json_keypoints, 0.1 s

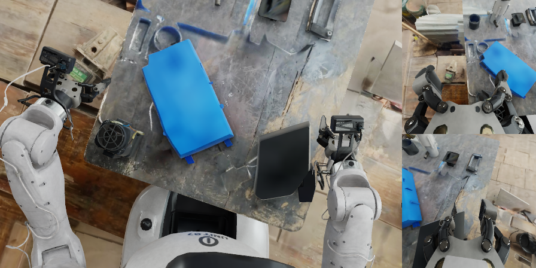R 412 -310 207, 85 7 -52, 11 -99 5, 55. L 457 340 259, 79 -23 -58, -27 -96 2, 120. Camera 280 36 1195, 5 0 -100, 11 -99 1
{"right": {"points": [309.5, -318.2, 269.4, 407.3, -272.8, 204.9, 415.7, -347.0, 208.6]}, "left": {"points": [363.1, 367.2, 328.1, 438.5, 272.1, 260.5, 476.0, 407.2, 257.8]}}

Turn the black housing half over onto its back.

{"right": {"points": [293.3, -345.8, 252.7, 392.2, -304.2, 187.5, 399.2, -377.1, 193.0]}}
